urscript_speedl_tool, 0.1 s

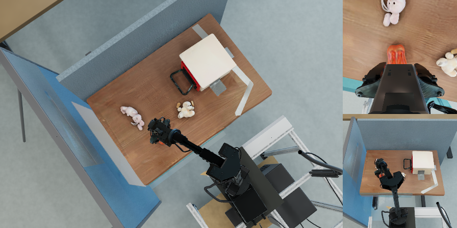R -49 1349 133, 1 100 -3, 61 1 79, 55. Camera 1416, -1 99 15, 100 1 0

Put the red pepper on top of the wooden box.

speedl(in_tool([-0.007, -0.023, 0.013, 0.01, 0.01, -0.06]), a=5)
rq_move(1)
